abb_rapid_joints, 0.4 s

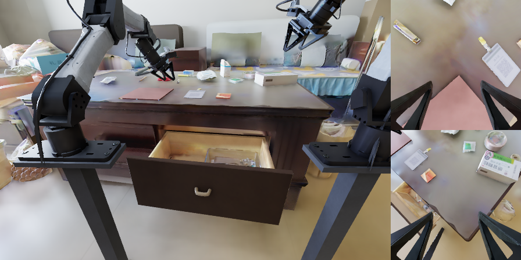R joints -6 87 76 -52 -22 -35, 366 -282 190, 45 33 -83, 58 -82 -1, 83. L joints -3 148 137 -62 28 40, 555 201 59, 23 -48 -85, -76 -64 15, 89. Camera -315 8 225, 89 7 -46, 6 -100 -3
T_ROB_R: MoveAbsJ [-5.7,87.1,76.3,-52.3,-21.8,-35.3], vmax, fine, tool0;
T_ROB_R: g_MoveTo 82.7;
T_ROB_L: MoveAbsJ [-3.2,148.0,137.5,-62.3,27.8,40.1], vmax, fine, tool0;
T_ROB_L: g_MoveTo 89.3;

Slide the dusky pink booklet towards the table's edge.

T_ROB_R: g_MoveTo 83.0;
T_ROB_L: MoveAbsJ [-3.3,148.0,136.3,-62.0,27.3,40.2], vmax, fine, tool0;
T_ROB_L: g_MoveTo 89.4;
